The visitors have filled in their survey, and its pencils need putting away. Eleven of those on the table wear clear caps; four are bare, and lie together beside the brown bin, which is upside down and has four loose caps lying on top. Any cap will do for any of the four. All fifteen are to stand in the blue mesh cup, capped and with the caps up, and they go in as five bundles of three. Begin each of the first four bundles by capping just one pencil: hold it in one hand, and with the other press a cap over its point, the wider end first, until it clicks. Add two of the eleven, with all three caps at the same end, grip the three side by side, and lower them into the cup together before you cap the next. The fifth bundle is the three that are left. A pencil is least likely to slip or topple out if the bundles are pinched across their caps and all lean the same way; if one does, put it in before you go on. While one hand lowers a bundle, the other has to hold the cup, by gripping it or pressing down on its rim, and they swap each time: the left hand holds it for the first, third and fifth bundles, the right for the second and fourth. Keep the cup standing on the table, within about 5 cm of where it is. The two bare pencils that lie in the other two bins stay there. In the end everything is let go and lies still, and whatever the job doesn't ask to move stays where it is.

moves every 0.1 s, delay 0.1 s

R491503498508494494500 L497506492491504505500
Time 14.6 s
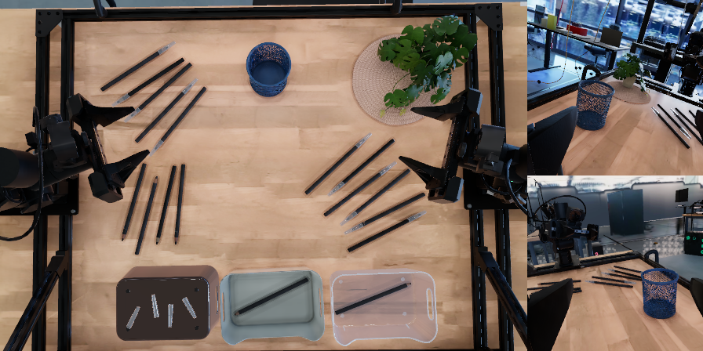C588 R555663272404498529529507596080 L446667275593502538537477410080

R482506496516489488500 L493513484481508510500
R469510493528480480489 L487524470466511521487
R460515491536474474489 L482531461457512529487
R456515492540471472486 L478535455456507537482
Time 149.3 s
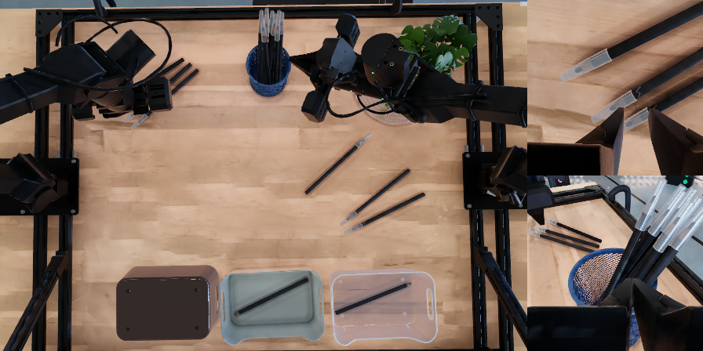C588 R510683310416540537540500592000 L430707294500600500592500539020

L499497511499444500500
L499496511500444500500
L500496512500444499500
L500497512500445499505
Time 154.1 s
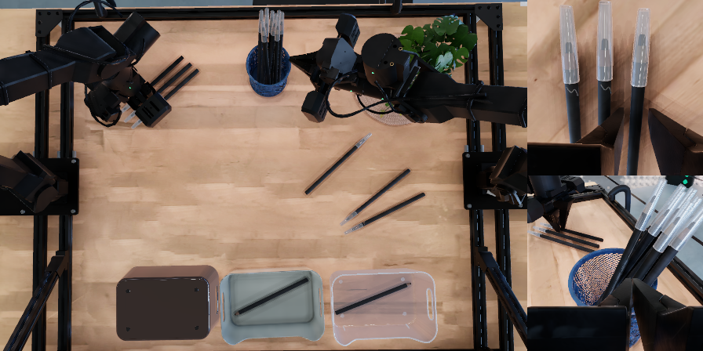C588 R510683310416540537540500592000 L432714303500600500433500574014

hold
hold
hold
L497487493500500500515
L494474486500500500515
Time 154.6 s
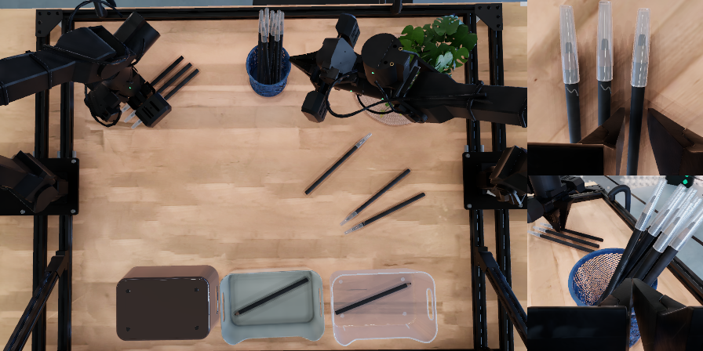C588 R510683310416540537540500592000 L431711301501600500433500574023

L490474475500500500540
L488481469500500500535
L492491480500500500523
L497497494500500500506
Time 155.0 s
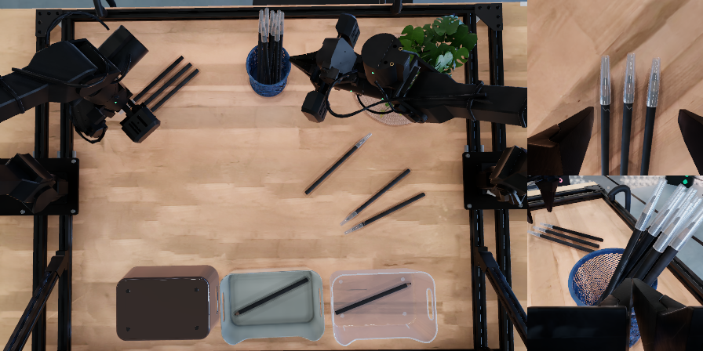C588 R510683310416540537540500592000 L428704292500600499433500574061

hold
hold
hold
hold
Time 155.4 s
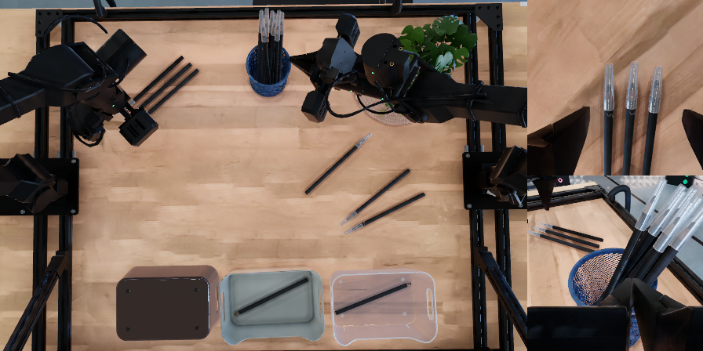C588 R510683310416540537540500592000 L428705292500600500433500574062

R500505499 L500507500
R500510499 L500514500
R500515500 L500522500
R500516500 L500526500
R500514500 L500518500
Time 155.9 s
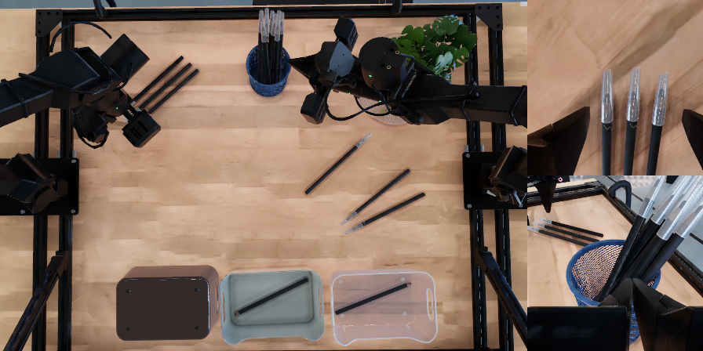C588 R509688310416540537540500592000 L428713292501600500433500574062

R500511500 L500509501
R500508500 L500503500
R501507500
R501506500 L500500500500500500460
